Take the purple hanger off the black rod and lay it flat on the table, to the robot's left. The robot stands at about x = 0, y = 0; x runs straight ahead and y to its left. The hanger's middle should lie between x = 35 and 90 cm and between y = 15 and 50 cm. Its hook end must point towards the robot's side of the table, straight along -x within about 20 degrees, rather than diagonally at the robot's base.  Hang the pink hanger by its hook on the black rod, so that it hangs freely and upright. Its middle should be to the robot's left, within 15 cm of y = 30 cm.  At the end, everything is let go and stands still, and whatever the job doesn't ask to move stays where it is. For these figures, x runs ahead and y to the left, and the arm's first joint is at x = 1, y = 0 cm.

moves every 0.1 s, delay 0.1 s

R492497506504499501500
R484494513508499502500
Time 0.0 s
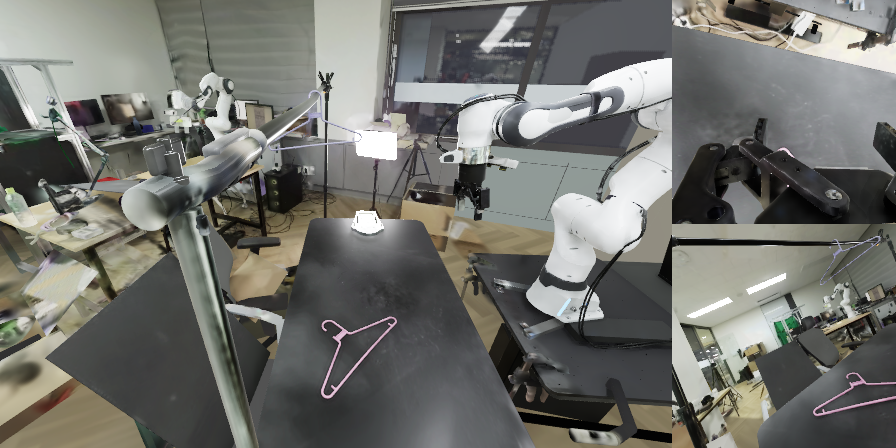C529 R604599449512599489512487402088e714517438

R467487526516498504495
R452481536522497506495
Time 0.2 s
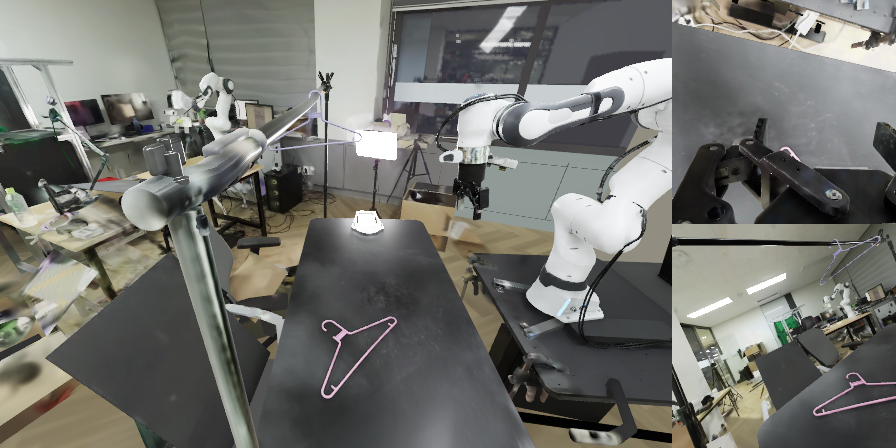C529 R603598451511599492513491401088e713517438

R437476546528497507492
R428473552532497508500
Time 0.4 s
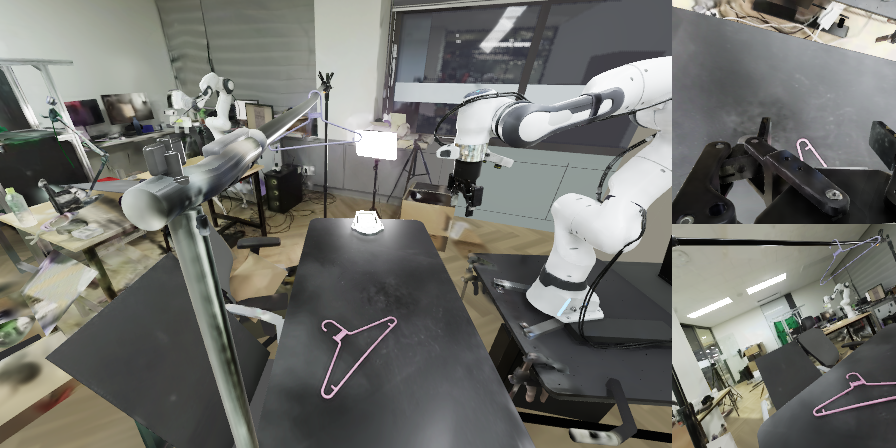C529 R597596456508600503515502401083e711516437

R423472556534497508493
R421472557534497508500
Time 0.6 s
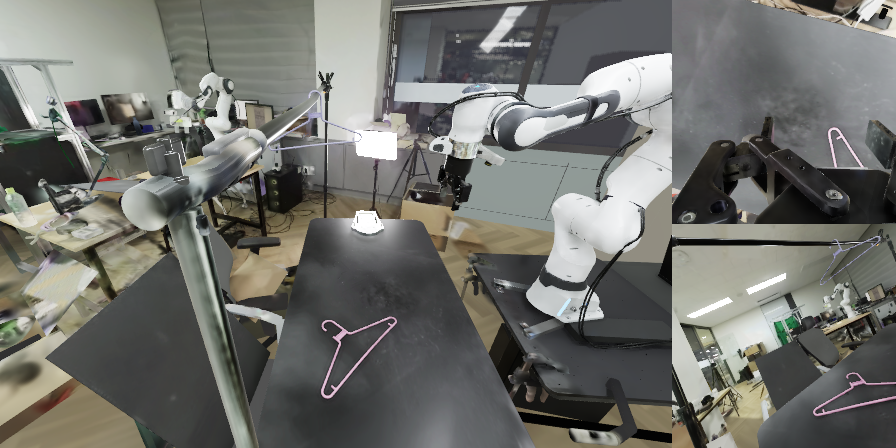C529 R588592463503598520517519403078e706515436

R420472557534497508493
R420471557534496508500
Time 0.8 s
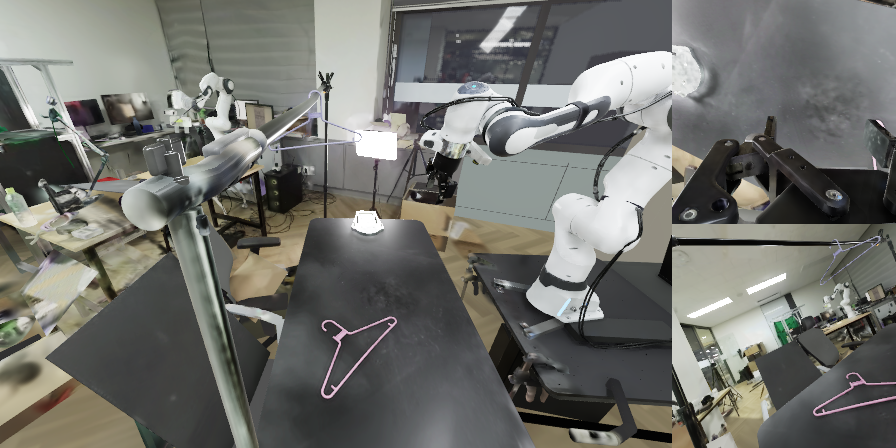C529 R578588471498593537518536409074e699514436

R420470557534496509493
R420470556533496509500
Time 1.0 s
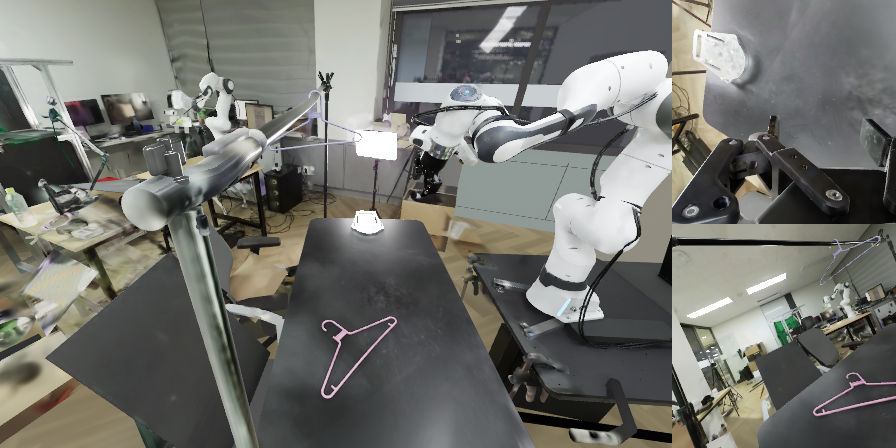C529 R567583480493585553518553417071e692513436

R419470555533496510492
R419470555533496510500
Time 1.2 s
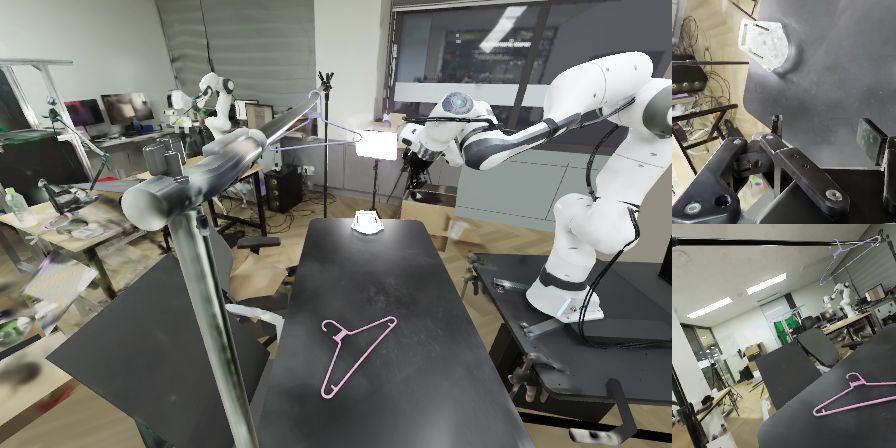C529 R557579488488574567518568429066e684514436

R418470555532496510493
R418470555532496510500
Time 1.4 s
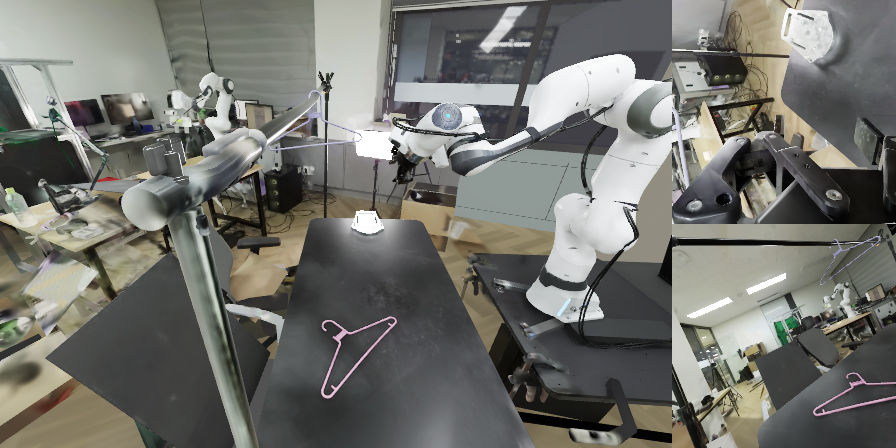C529 R547575496483560578516580442063e677515437

R417470554532496511492
R416470554532495511500
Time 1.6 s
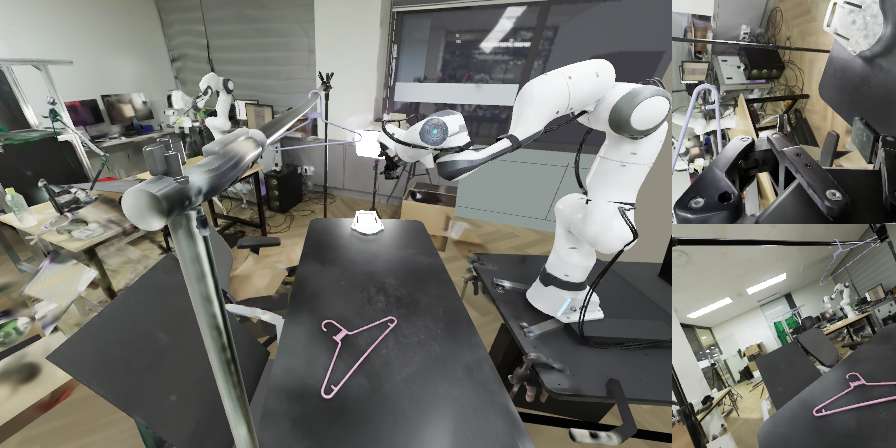C529 R537570504479545587514589457058e668517439

R420472552530495510493
R425474550528496510500
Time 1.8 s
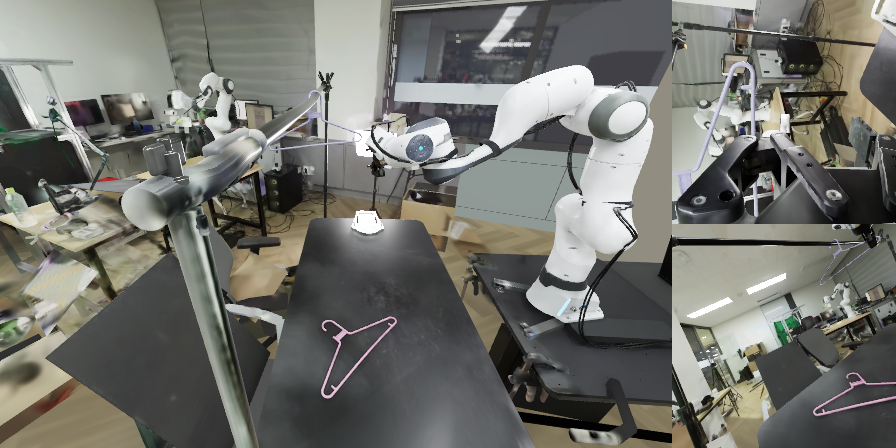C529 R526566511475529593510596473054e660520441

R437477541523497508500
R448480533519497507500
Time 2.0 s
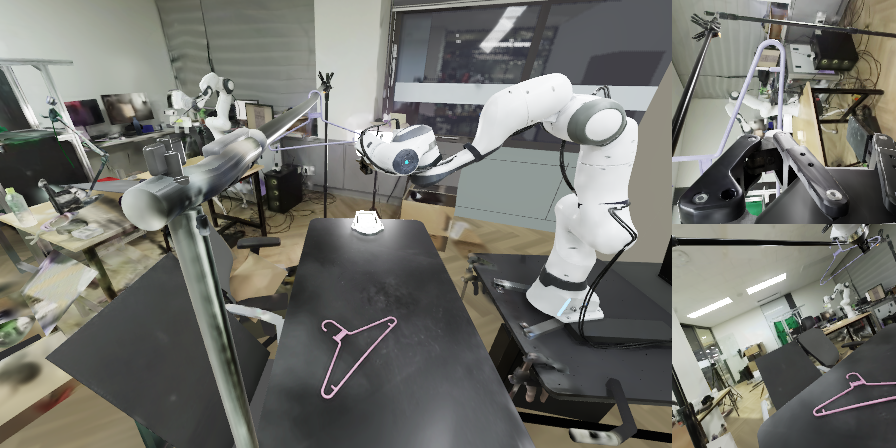C529 R517563519472514595507599487051e651524443

R464485520512498505500
R477488511507499504500
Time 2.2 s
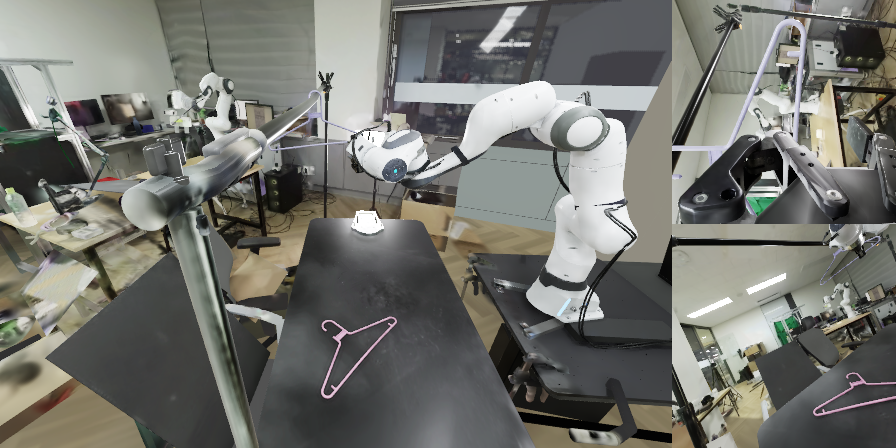C529 R511561523470505595505600496051e646527444

R487490505504500503500
R492490503503500502500
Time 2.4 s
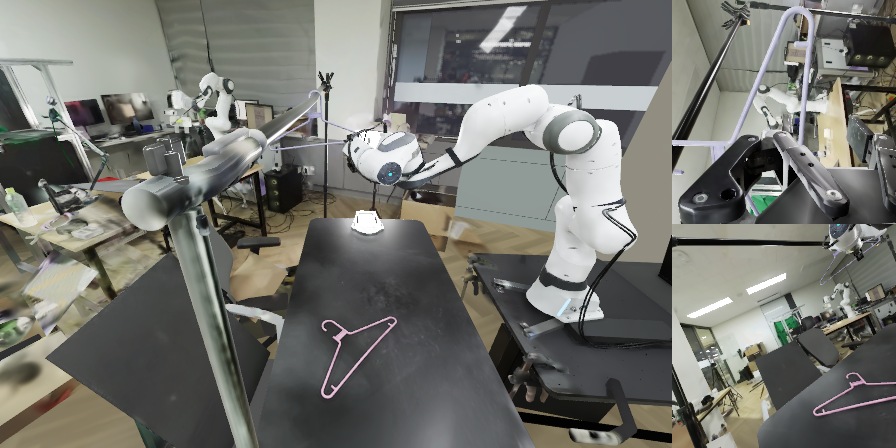C529 R508561524470503595504600498051e643529445

R494491503503500502500
R495493503
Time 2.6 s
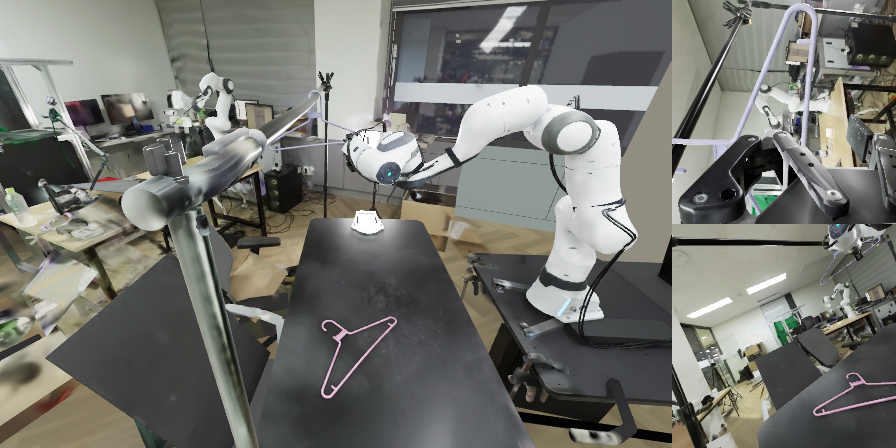C529 R507560525469502595503600499051e643529445

R496496503
R497498502
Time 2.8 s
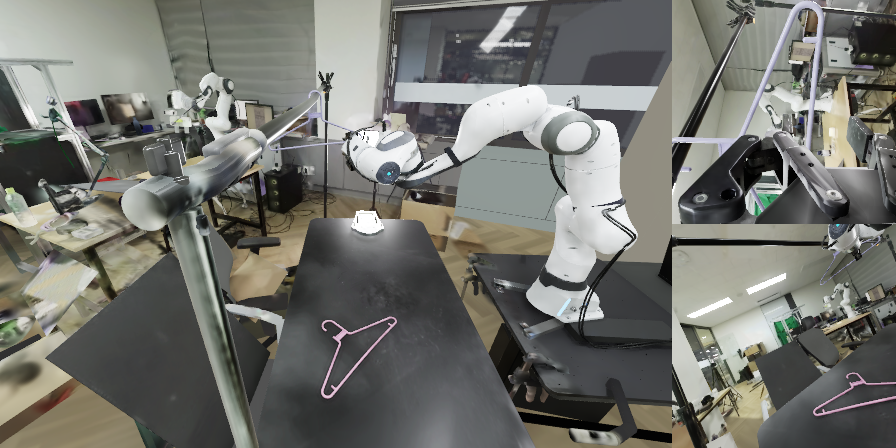C529 R507559525469501595503600500051e642530445

R498500501
hold
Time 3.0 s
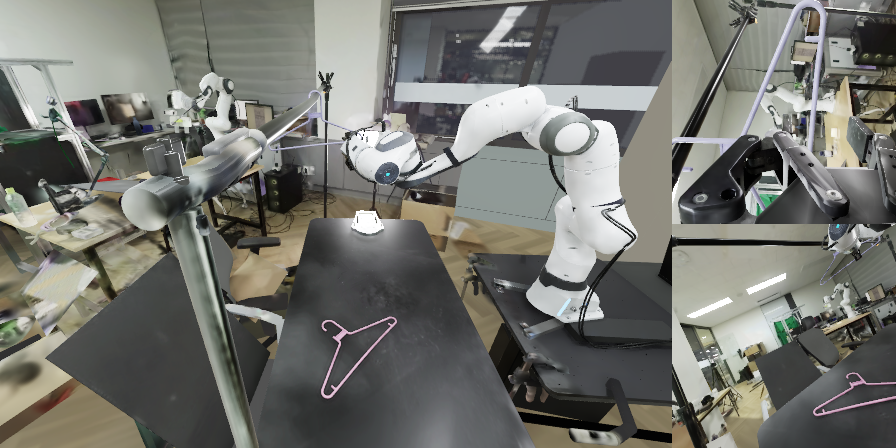C529 R506558525469500595502600501051e642530445

hold
hold
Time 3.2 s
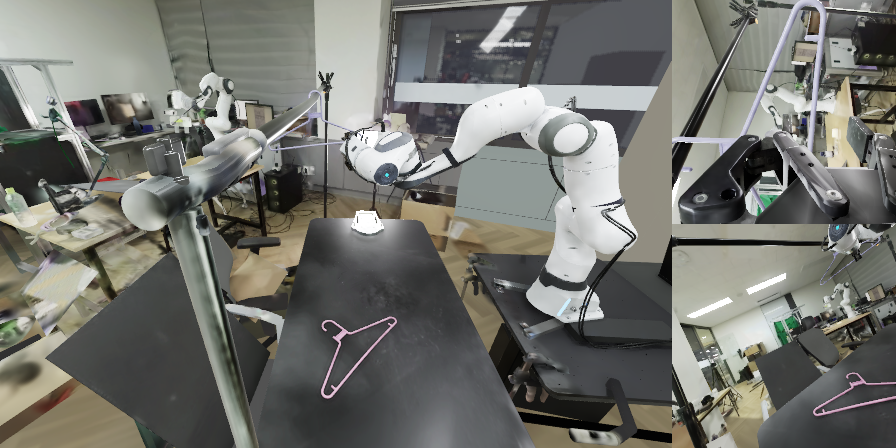C529 R506559525469499595502600501051e641530445

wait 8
R498501511
R494503522
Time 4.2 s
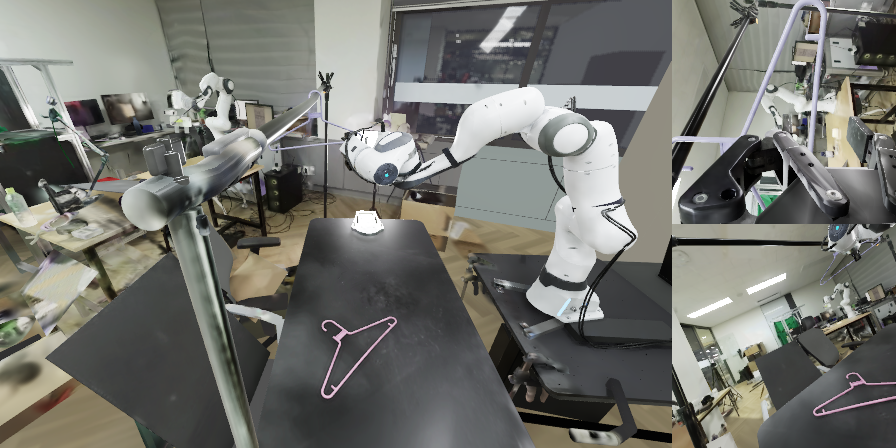C529 R506558525470499595502600501051e641531445

R488505536
R481507545
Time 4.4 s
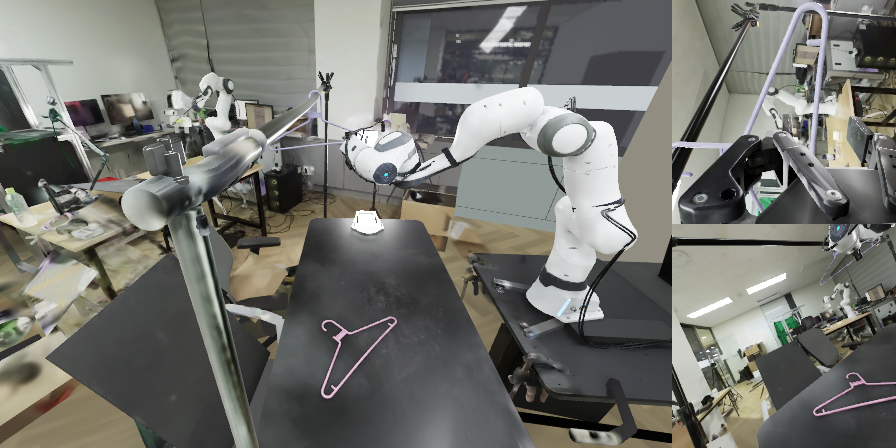C529 R507558528471499596502600502051e641531446

R477508546
R476508543
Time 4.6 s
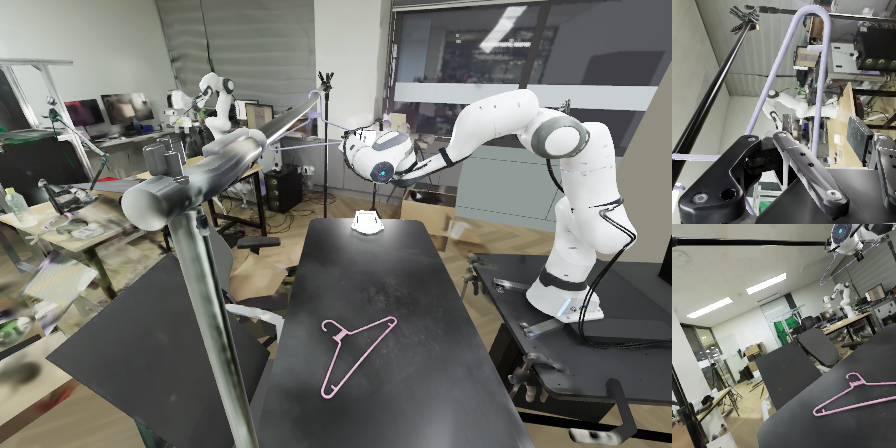C529 R506559534471498596501600502051e639533448

R478506534
R480504527498498499500
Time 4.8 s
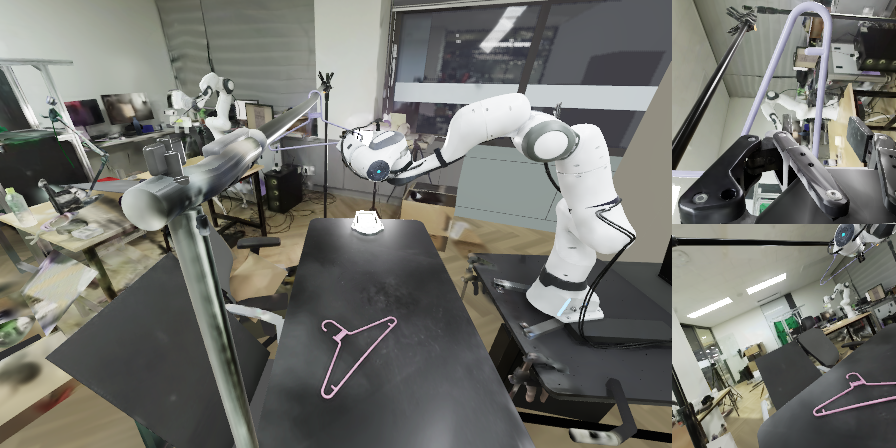C529 R504560540472498596501600502051e636536450

R483502517498498498460
R486501511498498498460
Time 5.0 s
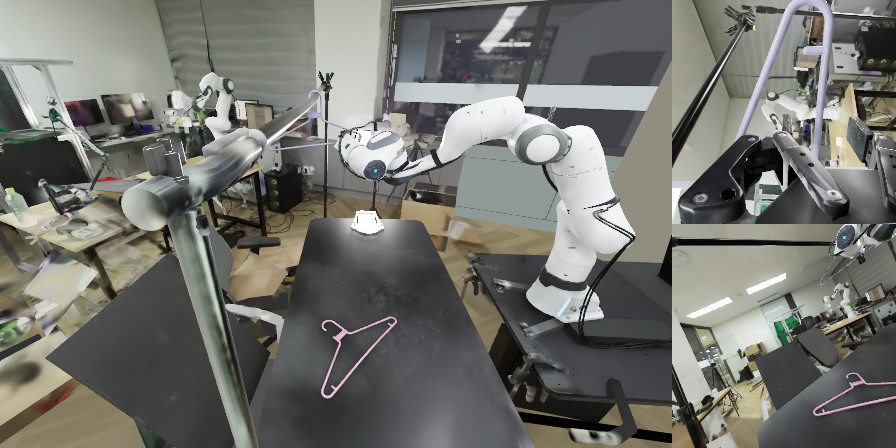C529 R502560544472498596500600502047e634538452

R489502507498498498460
R491503505498498498463
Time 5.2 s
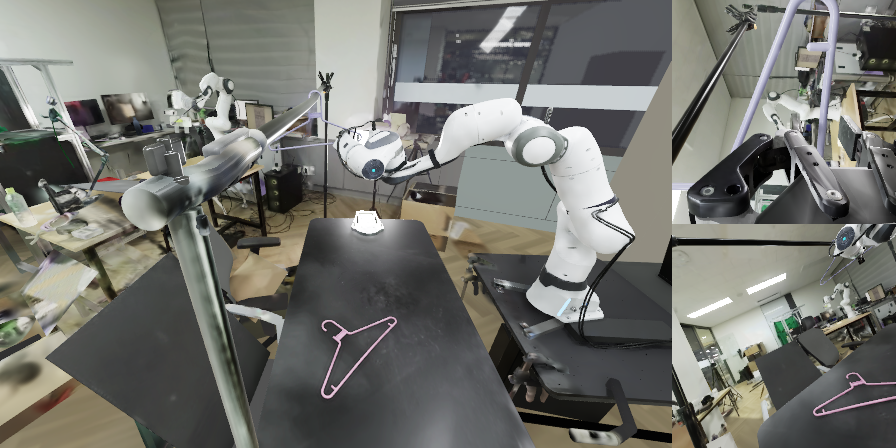C529 R501560545472498596500600503032e633539452

R493504505497498497473
R494504505497498497484
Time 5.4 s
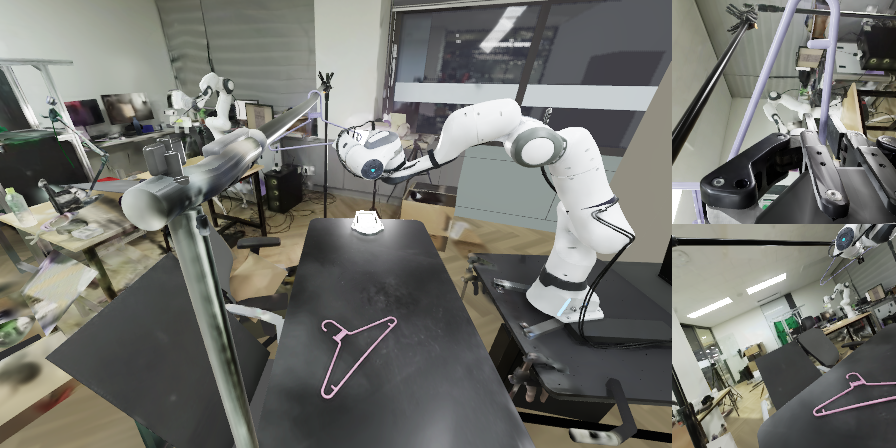C529 R501560545471497596500600503012e633539453

R495504505497498498493
R497503503498499499493
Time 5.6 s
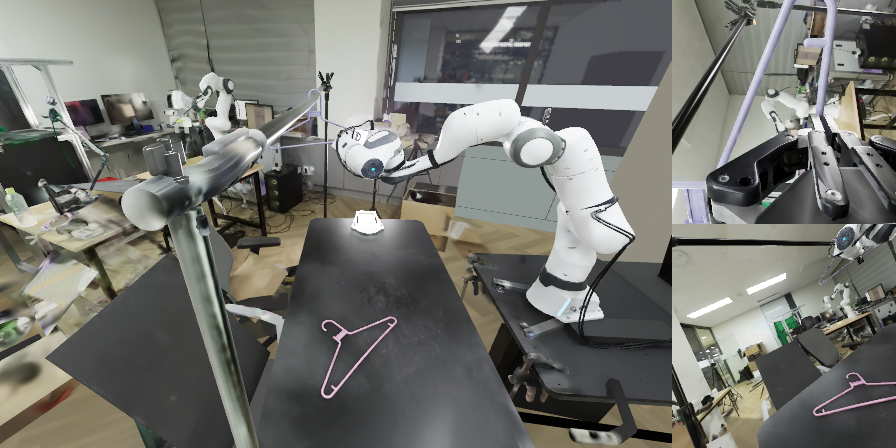C529 R500560545470498595502600502007e633540453

R499502501498500500493
R499502499
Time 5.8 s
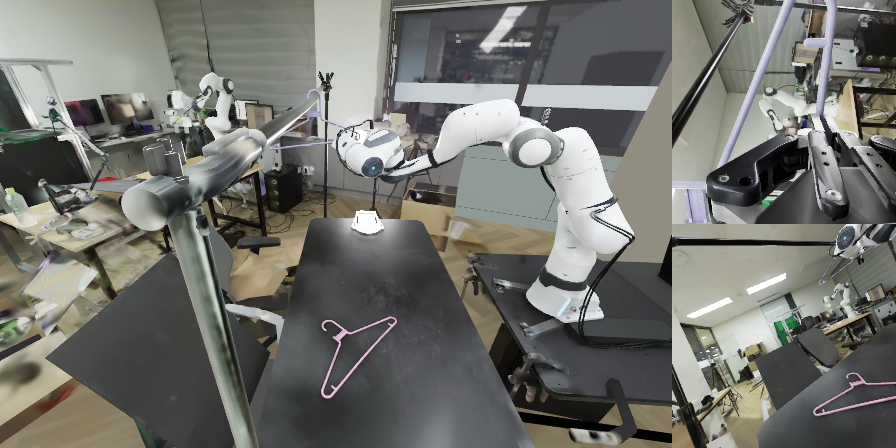C529 R500560546470499595502600501006e633540454

R500502498
R500501498
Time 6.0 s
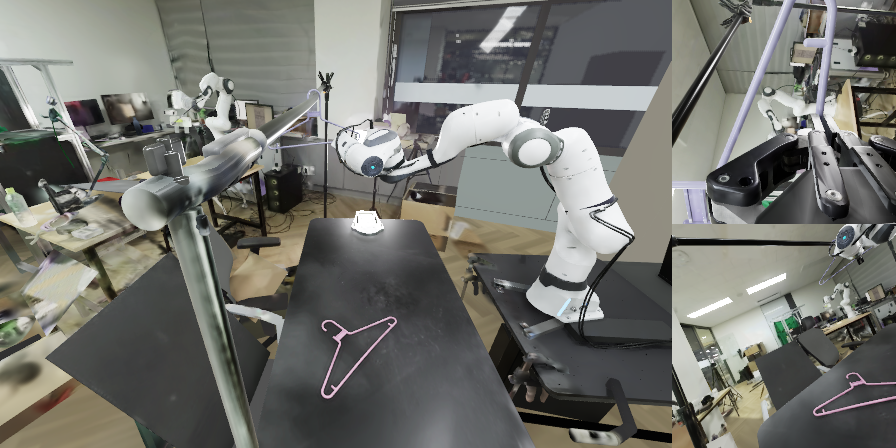C529 R499560546470500595502600500006e632540454

hold
hold
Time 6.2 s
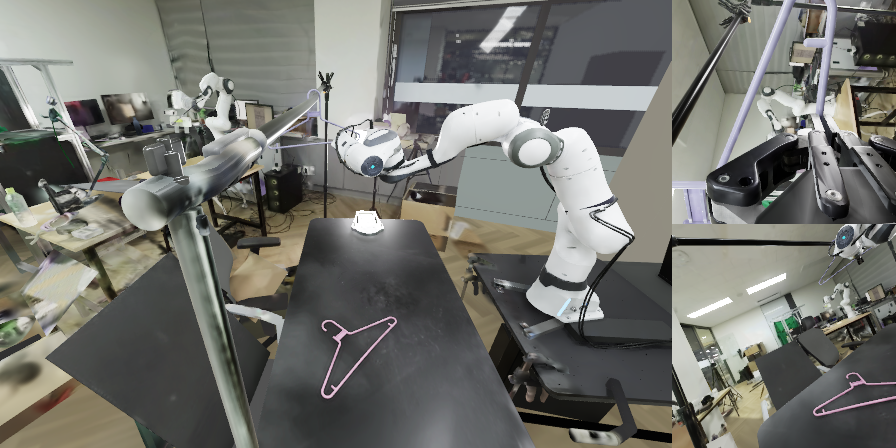C529 R499560546470501595502600500006e632540454

R502494501
R503486502
R504479502
R505474502
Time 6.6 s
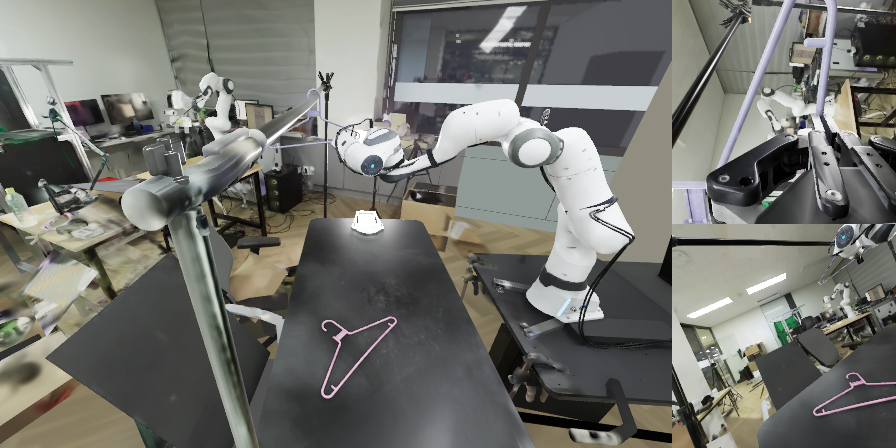C529 R499559546470501595502600500006e633540454

R510478503
R515483504
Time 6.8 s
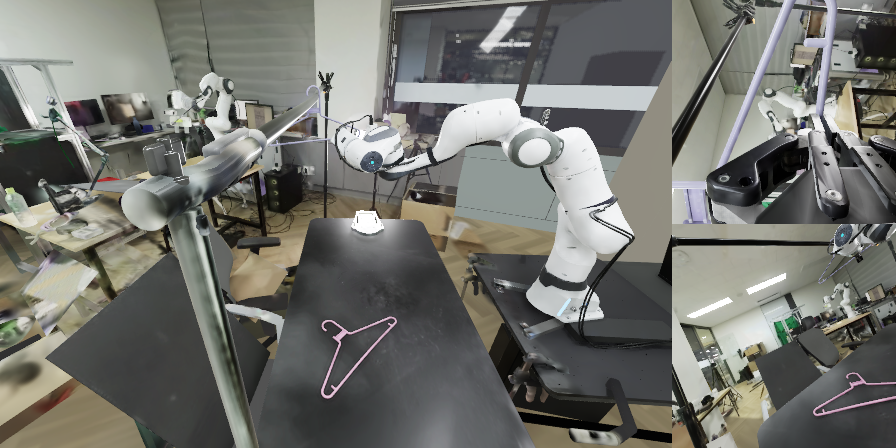C529 R499556547470500596503600501006e633540454

R526489507
R536493509
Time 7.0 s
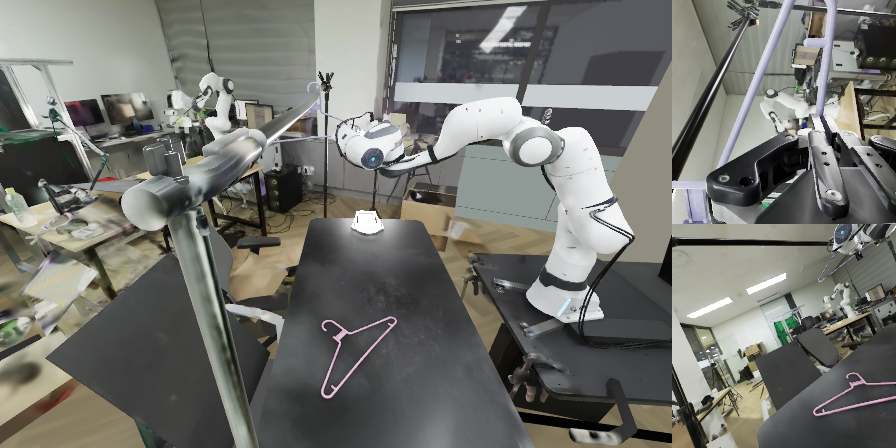C529 R500554548471500596502600501006e634539454

R549497511
R557497512
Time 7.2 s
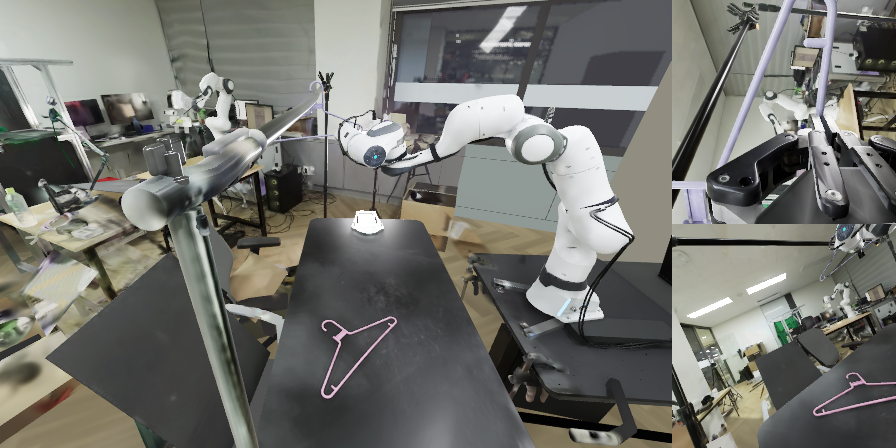C529 R503553550471501596503600500006e636537454

R568505502498501504494
R575513491496503506494
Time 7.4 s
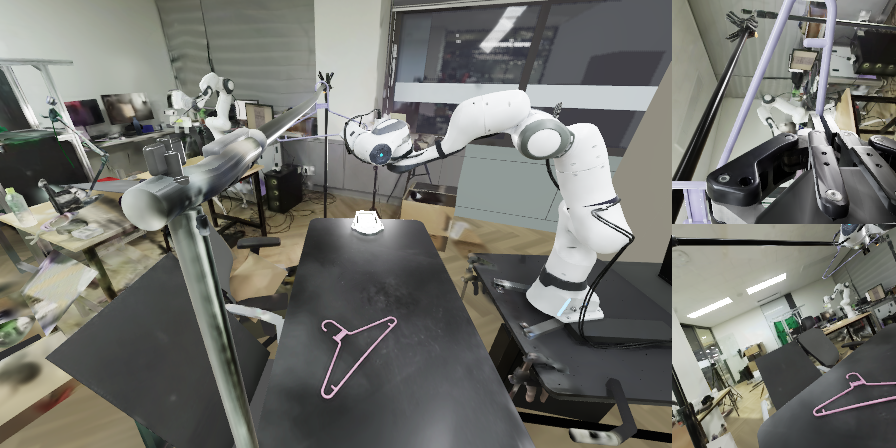C529 R509553552472501596503600499006e640534454

R565527463492507509494
R554535440490511511494
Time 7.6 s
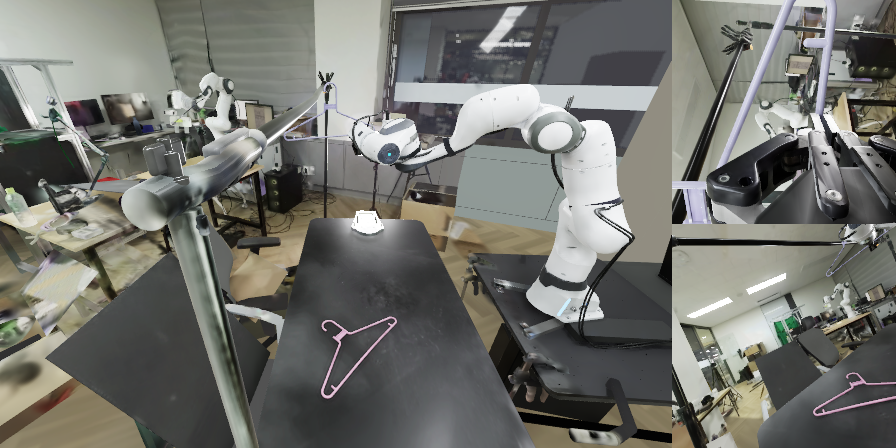C529 R517556552473504596501600496006e645529453

R543542422487515513494
R535545414486517514494
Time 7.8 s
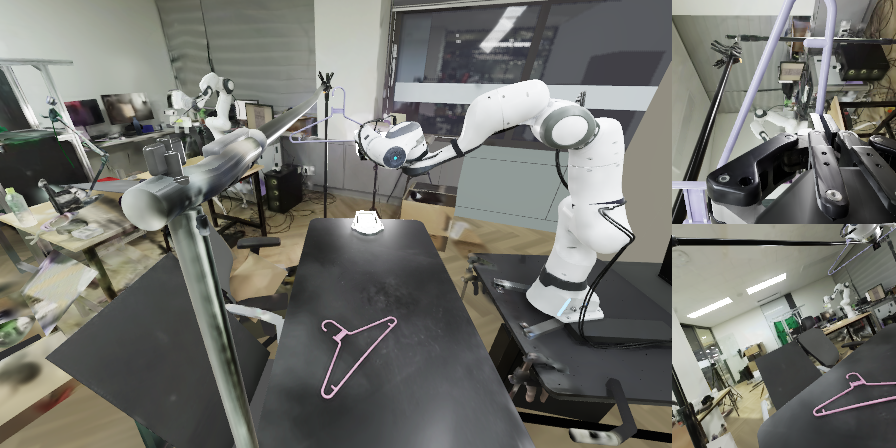C529 R522561545478509597496599490006e648526449

R532545416486518514494
R532543421487519514494
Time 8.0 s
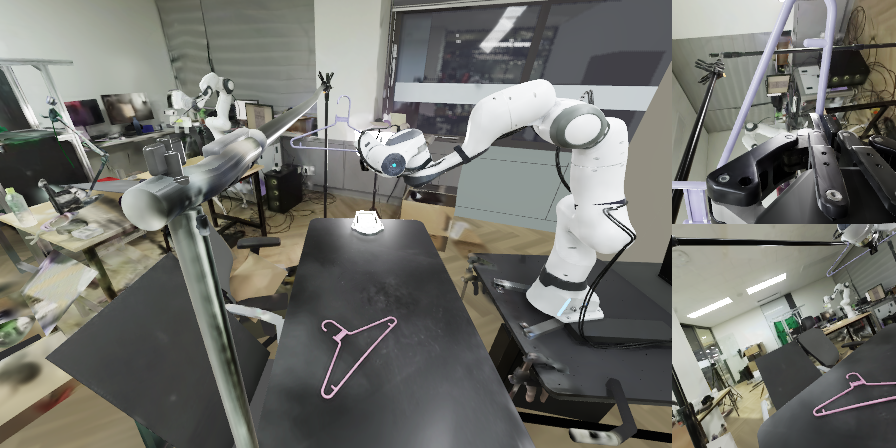C529 R524569531485516597490598482006e648526445

R531541426488519514494
R529541429488520514494
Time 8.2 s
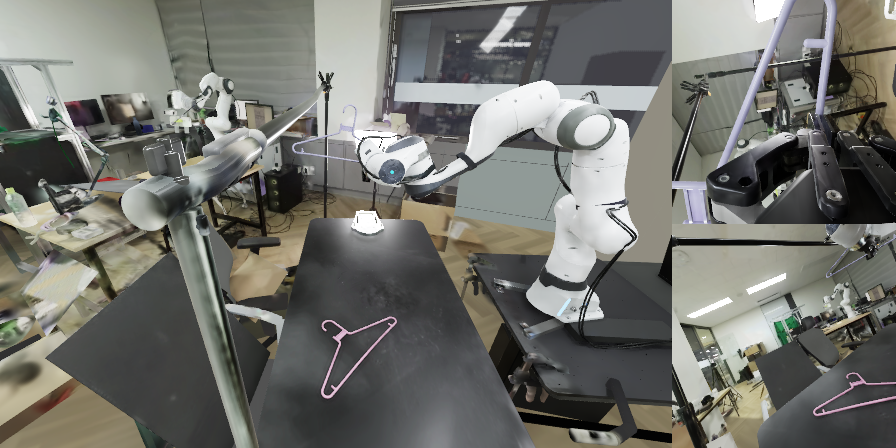C529 R527576517491524597482595475006e648526442

R526542430488520514494
R523542430489521514494
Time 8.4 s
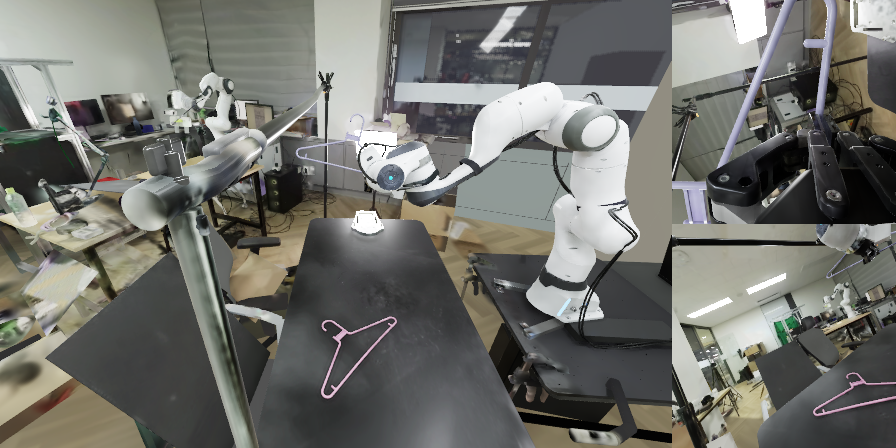C529 R531585503499534594473591467006e646527438

R520540430489521514494
R518540429489522514494
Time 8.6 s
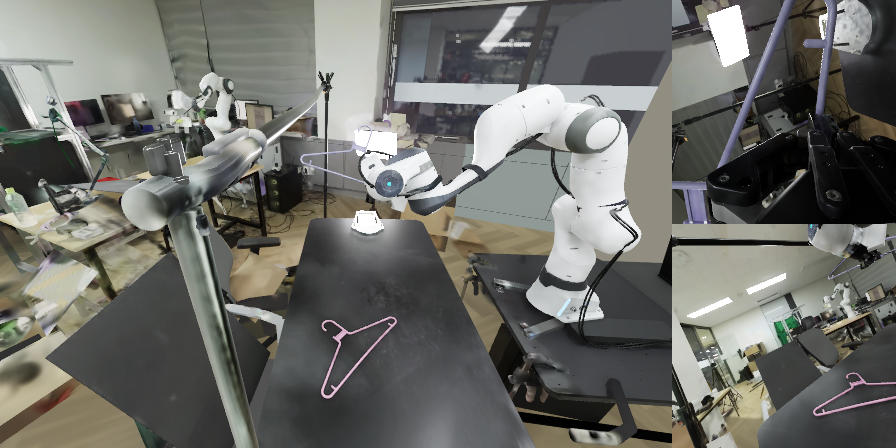C529 R533591494504540592467587464006e645527437

R517539429489522514494
R516539429490522514494
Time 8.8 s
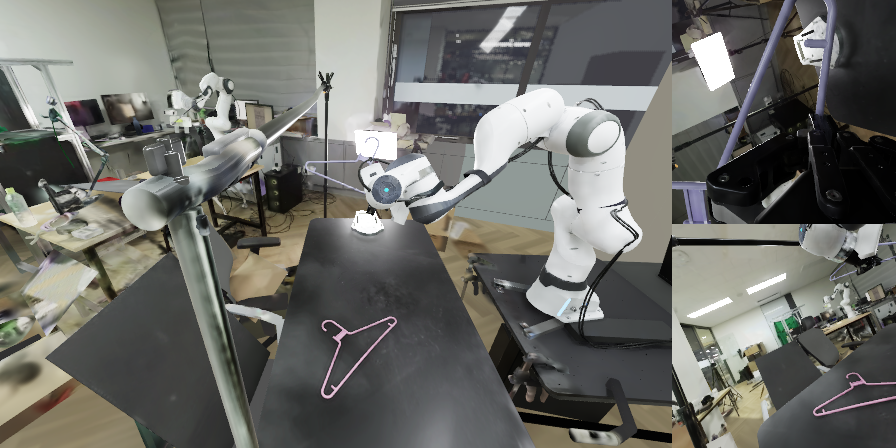C529 R535598482509548587459582460006e642529434

R516538430490522514494
R517538430490522513494
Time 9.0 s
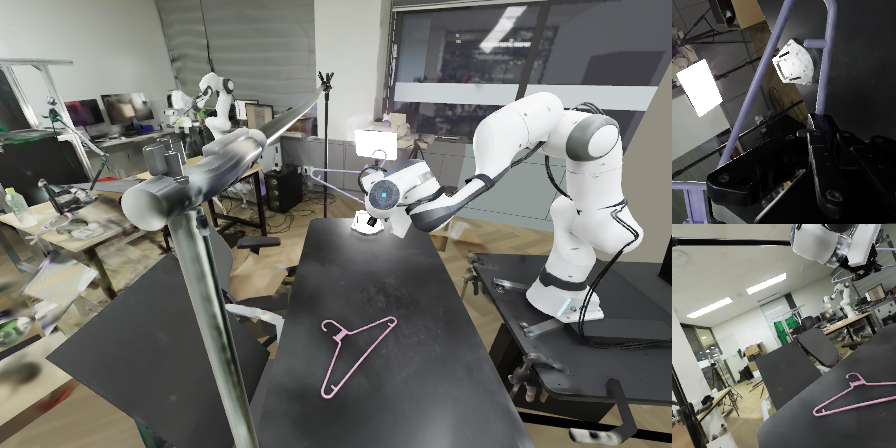C529 R536607467514557581448574457006e639532431

R517538430490522513494
R517538430490523513494
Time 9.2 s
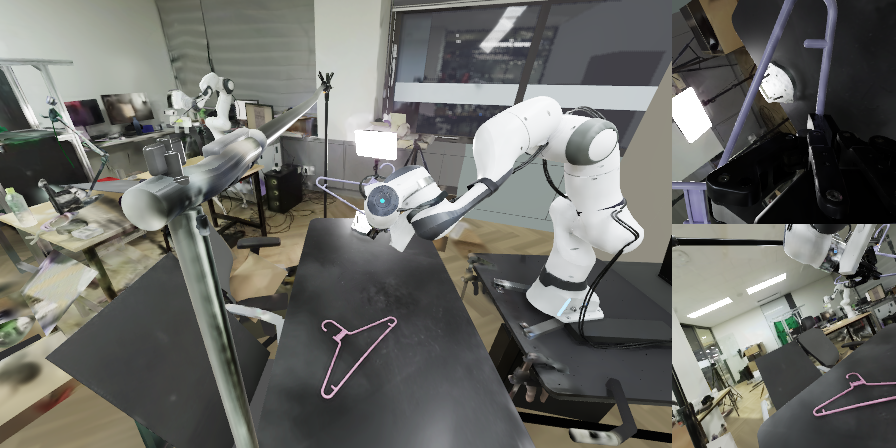C529 R537613458517563576442568456006e637533430

R517538429491523512494
R517538429491523512494
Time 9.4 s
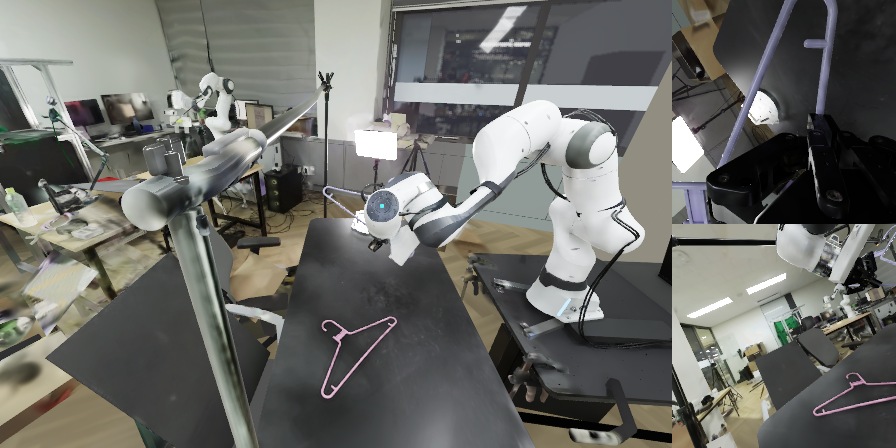C529 R539620446519570569434561456006e636535428

R517539429491522512494
R515540430490522512494
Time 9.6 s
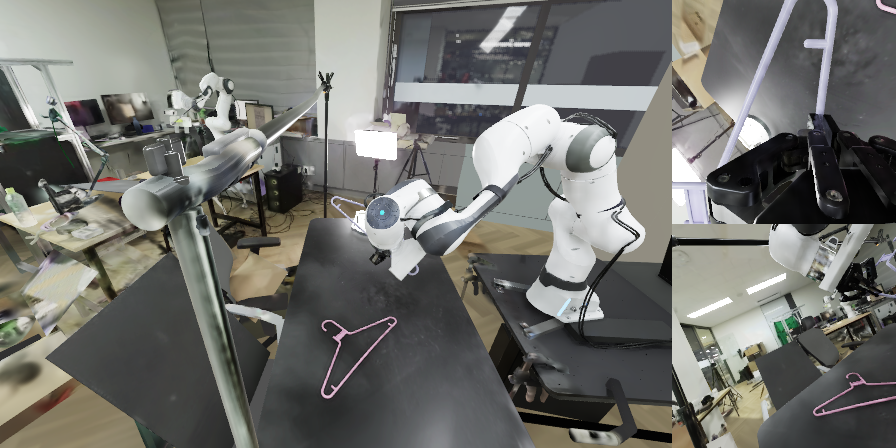C529 R541626434522576561427554459006e634537426

R514541430490521513494
R514541430490521513494
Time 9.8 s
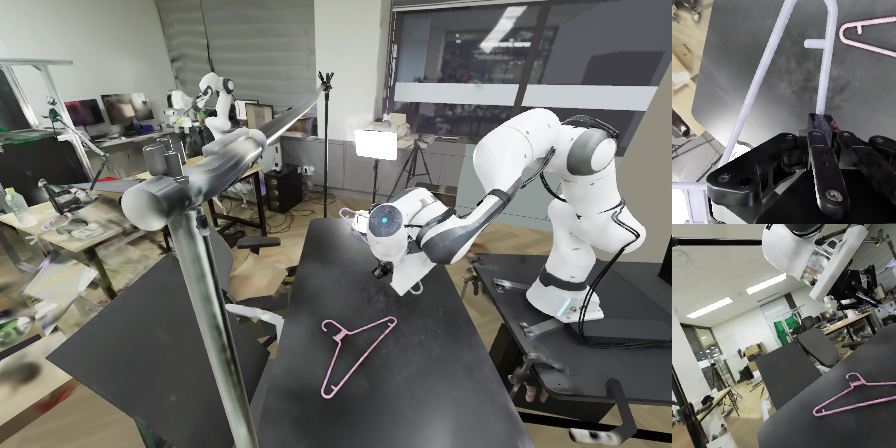C529 R542633422523582553421547462006e633538424

R515542431490521512494
R517544431490522512494
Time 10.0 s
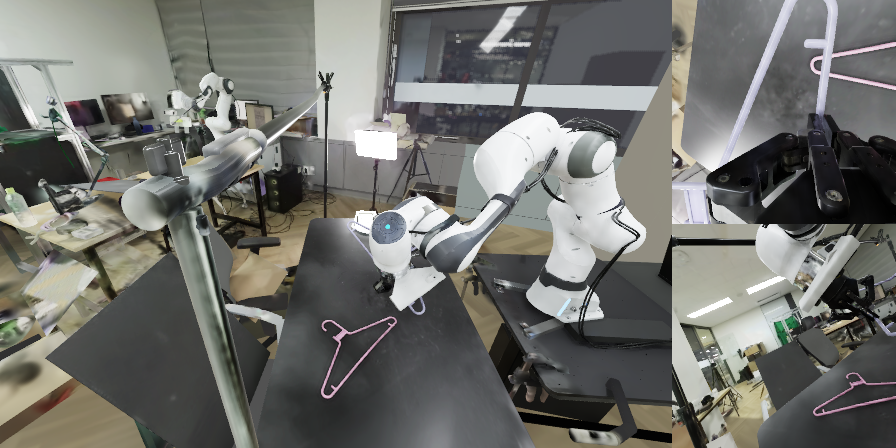C529 R543641407522588542413537466006e632540422

R519545432490522512494
R520546433490522511494
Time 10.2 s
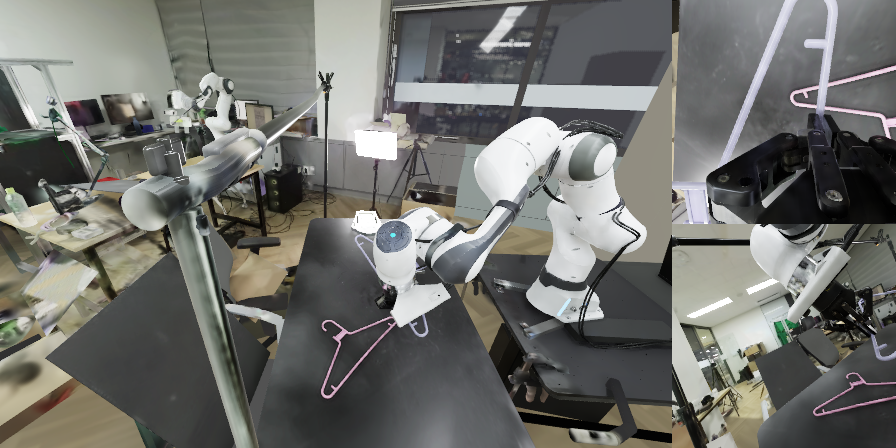C529 R543646397520592534410531470006e631541421

R522546433490521511494
R522546433490521511494
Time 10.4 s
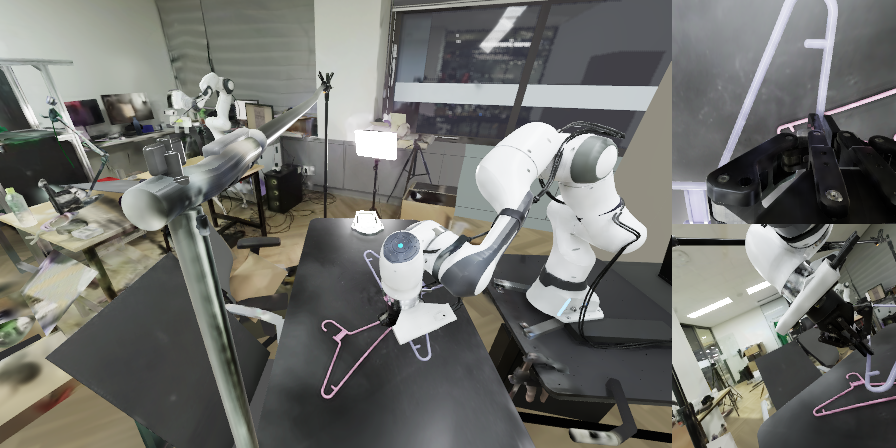C529 R544653385517595525406523477006e631542420

R523547434490521511494
R523547434490521510494
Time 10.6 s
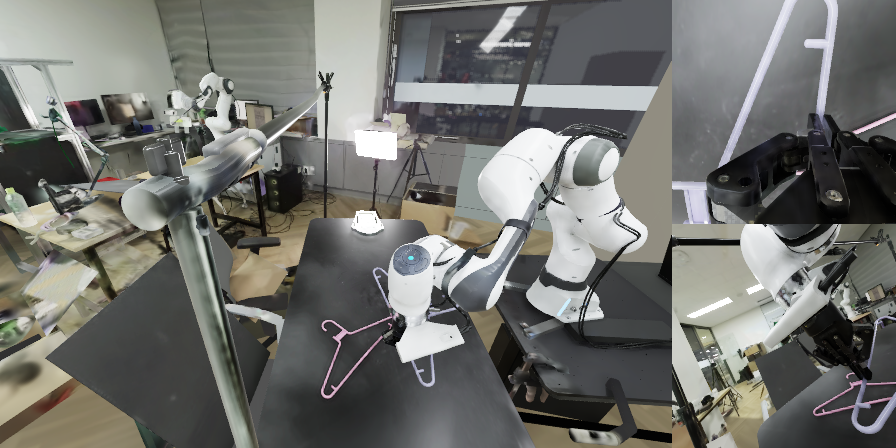C529 R545660373513598516403516483006e630543417

R523551441491520509494
R521555446492519508494
